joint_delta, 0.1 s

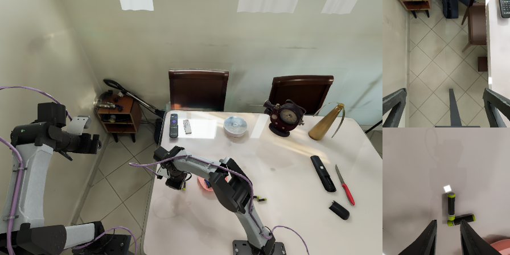R joints 53 125 97 -62 0 -17, 248 24 46, 0 -1 -100, 94 -34 0, 26. L joints 12 74 90 -78 5 12, 277 356 305, 48 1 -88, -1 -100 -2, 90. Camera -109 -49 885, 64 2 -76, 4 -100 0

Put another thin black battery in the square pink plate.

R504511475545501490501
